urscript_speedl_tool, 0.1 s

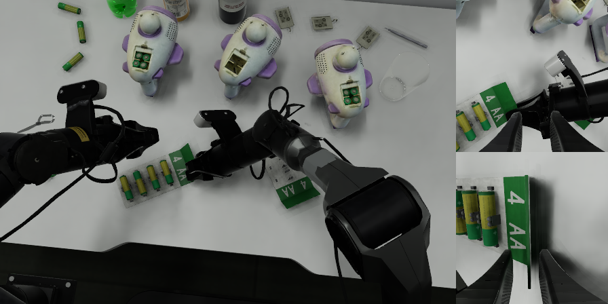R -61 842 180, -65 74 -13, 70 66 27, 19. L -132 667 201, 52 78 35, 84 -53 -5, 21. Camera 863, 0 97 25, 100 0 0

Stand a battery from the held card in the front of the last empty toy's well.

speedl(in_tool([0.001, -0.004, 0.008, 0.00, 0.00, 0.00]), a=5) # right
rq_move(208) # right
speedl(in_tool([-0.003, -0.003, 0.001, 0.00, 0.00, 0.00]), a=5) # left
rq_move(202) # left
